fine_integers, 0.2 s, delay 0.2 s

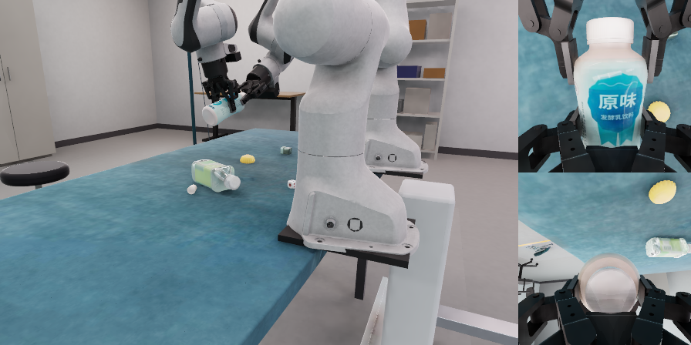R 446 -221 181, 21 83 -52, -96 27 4, 56. L 460 -171 162, -11 -27 -96, -96 28 3, 53. Camera -152 842 276, 42 -87 -27, -90 -44 0
44636,-22068,18137,-13220,17893,7902,5607,45972,-17130,16196,17358,-22978,2231,5285

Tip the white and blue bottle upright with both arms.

44036,-21436,18722,-14774,21526,5285,1617,45192,-17515,15216,14552,-20552,4666,1426
